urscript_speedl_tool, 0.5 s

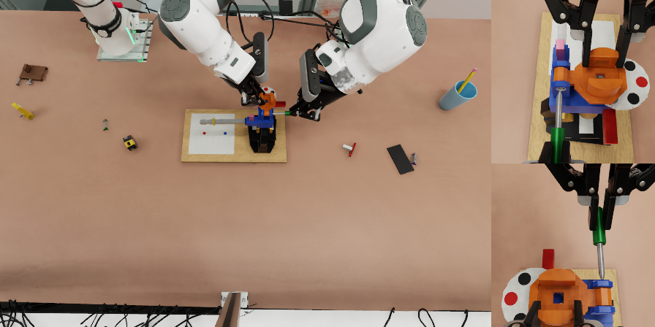R 45 673 432, 51 86 -1, -2 0 -100, 31. L 144 677 390, -48 88 1, 0 -1 100, 12. Camera 936, 0 95 32, 100 0 0

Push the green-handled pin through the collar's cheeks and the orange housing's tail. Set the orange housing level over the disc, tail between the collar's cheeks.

speedl(in_tool([0.000, 0.000, 0.000, 0.00, 0.00, 0.00]), a=5) # right
rq_move(254) # right
speedl(in_tool([0.010, 0.000, 0.005, 0.00, 0.00, 0.00]), a=5) # left
rq_move(255) # left
